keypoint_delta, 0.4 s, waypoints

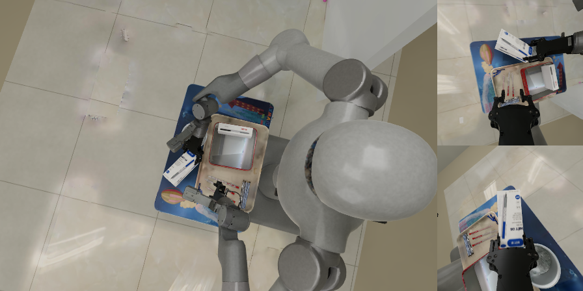R -105 1231 109, -27 74 -62, -73 27 64, 58. L -7 1141 -31, -25 92 29, 35 -20 92, 43. Camera 1348, 1 99 13, 100 -1 0

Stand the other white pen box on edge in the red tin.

R531499535454484507522474461 L486494523500485528506504512
